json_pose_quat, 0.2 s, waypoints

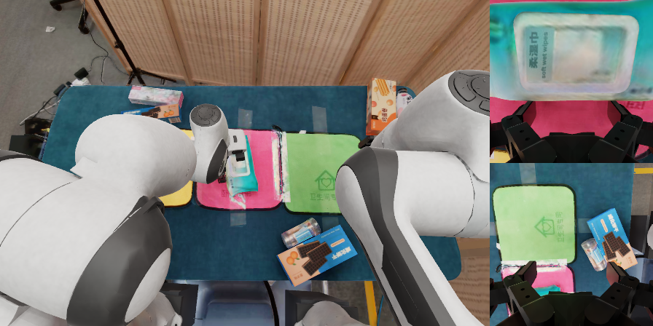R 332 -255 315, 1 -1 -100, -100 0 -1, 85. L 464 85 27, 0 -1 -100, -98 -21 0, 85. Camera 152 -20 864, 36 3 -93, 5 -100 -1
{"right": {"position": [0.332, -0.255, 0.315], "rotation": [0.001, 0.708, -0.706, 0.009], "gripper": 0.085}, "left": {"position": [0.464, 0.085, 0.027], "rotation": [0.003, 0.777, -0.629, 0.004], "gripper": 0.085}}

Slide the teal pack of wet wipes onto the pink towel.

{"left": {"position": [0.459, 0.108, 0.059], "rotation": [0.002, 0.777, -0.629, 0.004]}}
